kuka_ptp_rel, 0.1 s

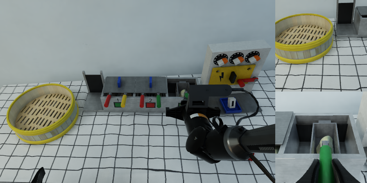R joints 41 109 -49 62 -47 -32, 422 -116 103, 93 -5 -37, -5 -100 0, 13. L joints 2 -1 0 -6 19 6, 178 292 164, 96 -2 -27, -3 -100 -2, 100. Camera 5 20 564, 71 3 -70, -1 -100 -5

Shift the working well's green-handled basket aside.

R: PTP_REL {A1 -0.95, A2 -0.71, A3 1.01, A4 -1.33, A5 0.29, A6 0.89}
R: GRIP(0.0)
